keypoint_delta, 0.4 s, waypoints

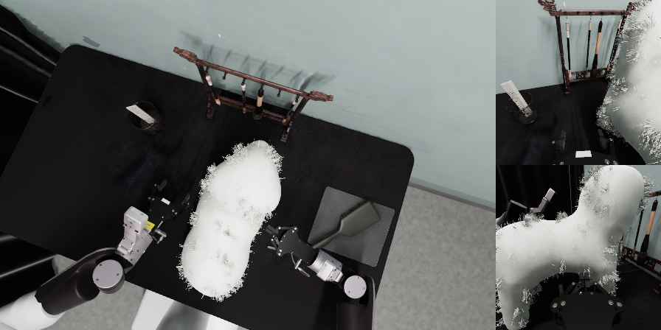R 59 811 -119, -84 -6 54, 54 1 84, 0. L -200 818 -18, 42 53 73, 87 0 -50, 67. Camera 972, 0 100 7, 100 0 0

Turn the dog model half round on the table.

R502499503501499500501499500 L500500500504500498496500502
